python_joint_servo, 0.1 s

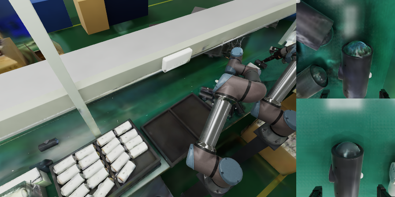R joints 20 -53 90 -138 -60 -66, 491 -849 69, 53 1 -85, 0 100 1, 77. L joints 31 -33 54 -139 -105 27, 527 -499 77, -1 -53 -85, 100 0 -1, 71. Camera 48 709 1030, 52 -32 -79, -52 -85 0
right.servo_j([0.348, -0.931, 1.570, -2.404, -1.055, -1.156])
right.gripper.move(0.077)
left.servo_j([0.534, -0.569, 0.949, -2.431, -1.840, 0.479])
left.gripper.move(0.071)

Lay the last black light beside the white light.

right.servo_j([0.310, -1.022, 1.582, -2.313, -1.050, -1.199])
right.gripper.move(0.088)
left.servo_j([0.506, -0.658, 1.006, -2.406, -1.828, 0.453])
left.gripper.move(0.088)
